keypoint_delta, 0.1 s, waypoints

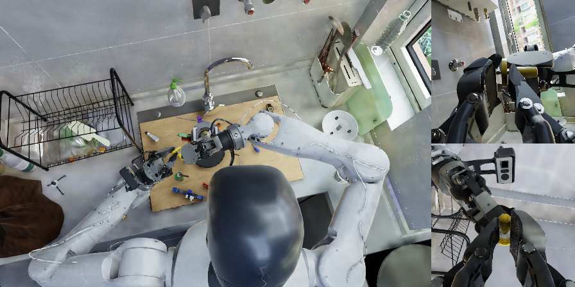R -103 854 249, -92 -3 -40, 10 -98 -16, 11. L -139 854 259, 63 -71 32, 61 20 -77, 7. Camera 1243, -1 95 32, 100 1 0

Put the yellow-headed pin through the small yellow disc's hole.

R500499500501490498499511502 L499500499505502498499500507
